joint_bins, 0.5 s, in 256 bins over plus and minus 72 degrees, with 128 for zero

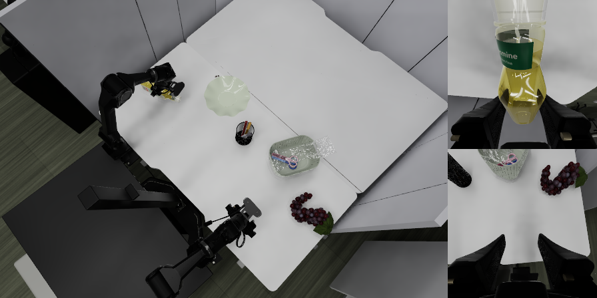R joints -1 55 -37 1 52 -5, 214 -315 202, 45 0 -89, 1 -100 0, 58. L joints 4 111 -69 24 62 62, 317 412 80, -16 34 -93, -94 -33 5, 50. Camera 77 -315 1392, 20 21 -96, 75 -66 1

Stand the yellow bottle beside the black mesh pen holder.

128 128 128 128 128 128 152 128 128 128 128 128 128 77
